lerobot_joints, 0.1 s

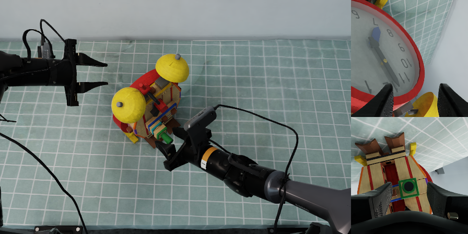R joints 50 89 -33 -3 -22 19, 250 18 131, 52 69 -50, -68 69 26, 53. L joints 8 93 -70 -61 67 -46, 373 177 232, 33 -74 -58, 87 0 49, 35. Camera -7 -3 852, 40 0 -92, 1 -100 0
{"right_j1.pos": 50.1, "right_j2.pos": 88.8, "right_j3.pos": -33.1, "right_j4.pos": -3.4, "right_j5.pos": -21.7, "right_j6.pos": 19.4, "right_grip.pos": 54, "left_j1.pos": 7.7, "left_j2.pos": 93.1, "left_j3.pos": -70.2, "left_j4.pos": -61.1, "left_j5.pos": 66.7, "left_j6.pos": -45.5, "left_grip.pos": 36}

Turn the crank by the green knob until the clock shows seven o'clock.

{"right_j1.pos": 50.4, "right_j2.pos": 89.1, "right_j3.pos": -33.4, "right_j4.pos": -2.0, "right_j5.pos": -21.8, "right_j6.pos": 18.7, "right_grip.pos": 56, "left_j1.pos": 7.7, "left_j2.pos": 93.1, "left_j3.pos": -70.2, "left_j4.pos": -61.1, "left_j5.pos": 66.7, "left_j6.pos": -45.5, "left_grip.pos": 36}
